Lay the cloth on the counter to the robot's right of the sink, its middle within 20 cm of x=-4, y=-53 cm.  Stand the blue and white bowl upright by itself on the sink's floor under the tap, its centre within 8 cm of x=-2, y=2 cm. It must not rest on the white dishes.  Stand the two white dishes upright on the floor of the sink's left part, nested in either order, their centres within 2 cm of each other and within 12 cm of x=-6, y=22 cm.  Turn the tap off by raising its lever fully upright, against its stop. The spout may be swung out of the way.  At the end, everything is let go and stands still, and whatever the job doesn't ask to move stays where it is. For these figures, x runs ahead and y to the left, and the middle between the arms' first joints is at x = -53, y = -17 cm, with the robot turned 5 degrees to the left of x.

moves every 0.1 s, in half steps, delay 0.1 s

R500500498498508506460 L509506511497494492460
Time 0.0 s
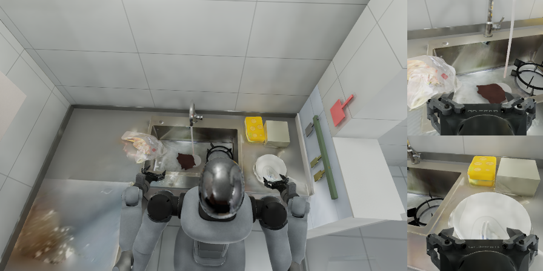C560 R599822369483561577598503519102e583777226 L427820380524559577595500470102e420770233

R500500496493516514460 L519512521491488485460
R500494494491524521460e504490494 L530516534488480475460e482542537
R504492494488530525460e570430476 L539518543484476469460e419498549
R501500484482534529461 L549528549480472465469
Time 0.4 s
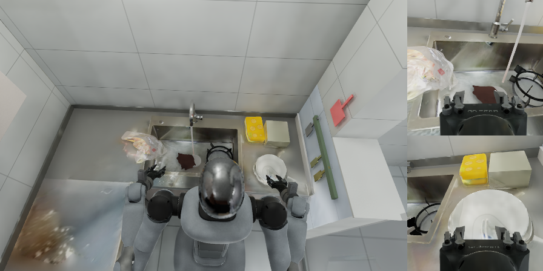C560 R600822369485563576599514507061e582777226 L431822384523561576597487480061e419775237

R495506478478534533474 L551538549476470462483
R495502480480536533489e558440496 L555536554476470460495e450546589
R501498484482538531500 L550532557476468460500e486570587
R499496484482538533500 L550536557476470464500
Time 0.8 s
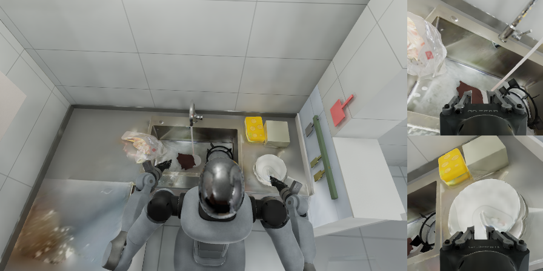C560 R601822365491571570587540472022e599761223 L443829397525567570589455511031e403781255

R503492490484540535500e514502507 L552538559478470467500
R503494490484540533500e525494510 L556550558475474478500e503558604
R503496488482540531500 L559562556473482490500e484540623
R499498488482540533500 L561578554471494508500
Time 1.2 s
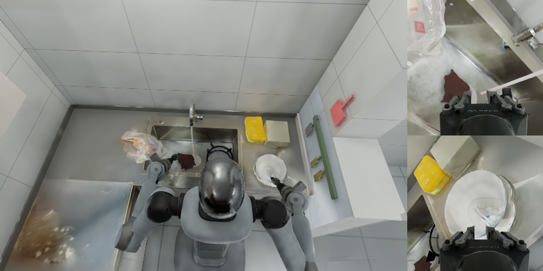C560 R601822362491578562560554441022e601761224 L454838408525574562573443538031e407796276

R497496492484540533500e535484512 L567590552469498520500
R495498490484540533500e533484510 L569596548468504528500e534532664
R491504483482538533500 L567602546470510532500e538514665
R491502487484538533500 L548606539474516536500
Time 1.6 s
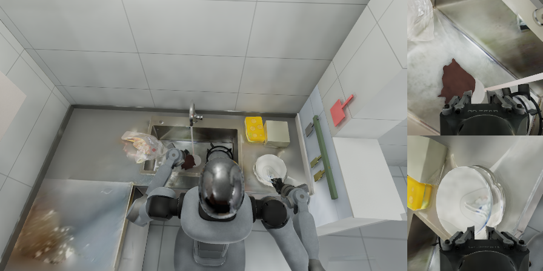C560 R600823358488583554523556420022e606761226 L467856419512589544581465548031e413804307

R495500492484538533500 L544606533478518537500
R499502492486534527500 L527592522486520533500e536492588
R498500494489528521500e483536509 L517578511490520527500e514482571
R498500496493520516500e480536507 L497554508495514522500
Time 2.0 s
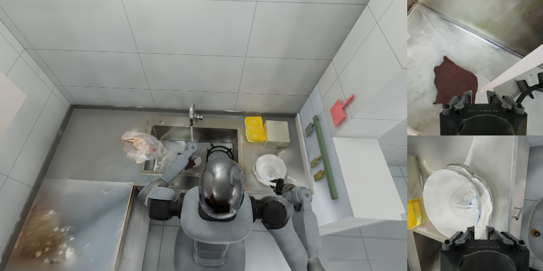C560 R598823355482586548489547412022e606765228 L476875425495594533592492538031e423805329

R500498502497512510500 L502534504497510512500
R500500500498506504500 L502516500498506504500
L500506500e491490513
L502500502e491492511
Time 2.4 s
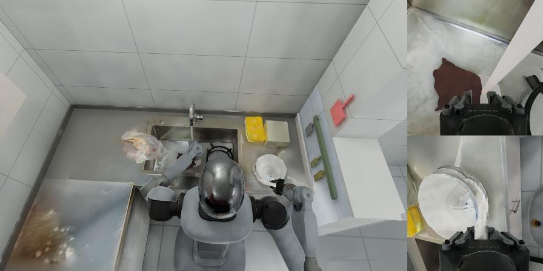C560 R597823355481586547480544412022e604769229 L476881426489594531595500533031e424803334

hold
hold
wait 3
L500520500500498500500
L500540500
